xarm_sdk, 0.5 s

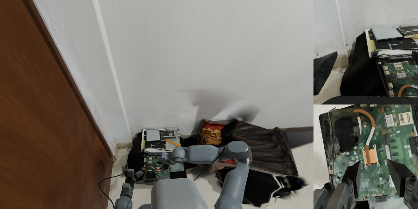R 417 12 296, 13 39 -91, 98 -17 6, 38. L 423 200 381, 95 -18 -26, -19 -98 0, 101. Camera -49 60 1542, 66 -4 -75, -7 -100 -1
right.set_servo_cartesian([416.5, 12.3, 295.6, 176.0, -23.7, 81.6])
right.set_gripper_position(323)
left.set_servo_cartesian([422.5, 199.9, 380.8, -179.5, -74.7, -11.3])
left.set_gripper_position(850)

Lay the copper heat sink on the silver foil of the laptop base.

right.set_servo_cartesian([420.5, 22.7, 288.2, 175.2, -21.1, 87.4])
right.set_gripper_position(320)
left.set_gripper_position(845)
